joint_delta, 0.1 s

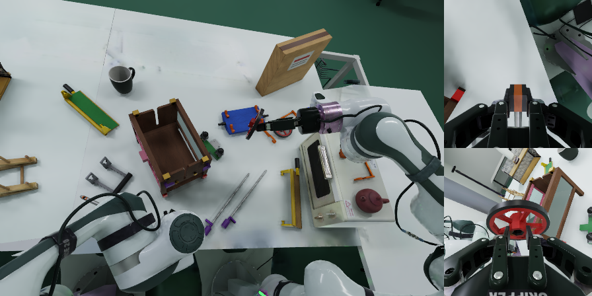R joints -93 65 106 -128 9 125 -22, 485 -214 329, -5 94 -32, 54 -25 -81, 29. L joints -30 -18 -35 -146 -1 123 55, 217 59 95, 8 20 -98, -92 40 1, 23. Camera 150 11 868, 43 -18 -89, -2 -98 19

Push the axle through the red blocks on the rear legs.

R500500500500500500500471 L500478502501489492478478
